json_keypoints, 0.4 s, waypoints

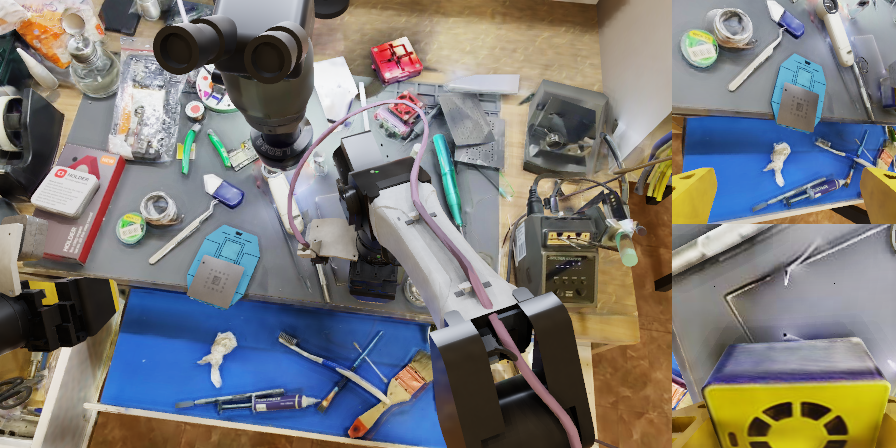R 366 -58 24, -2 -2 -100, 100 -1 -2, 63. L 247 269 176, 56 -35 -75, 1 -90 44, 75. Camera 128 -30 761, 37 5 -93, 12 -99 0
{"right": {"points": [368.0, -55.9, 143.9, 324.8, -57.4, 24.6, 407.4, -58.0, 23.3]}, "left": {"points": [179.7, 311.5, 265.4, 247.8, 226.4, 196.3, 246.6, 311.8, 155.0]}}

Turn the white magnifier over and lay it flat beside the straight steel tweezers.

{"right": {"points": [379.8, -62.5, 140.3, 340.9, -55.1, 20.8, 415.6, -71.0, 19.9]}, "left": {"points": [179.9, 311.3, 265.7, 248.0, 226.4, 196.5, 246.8, 311.4, 155.4]}}
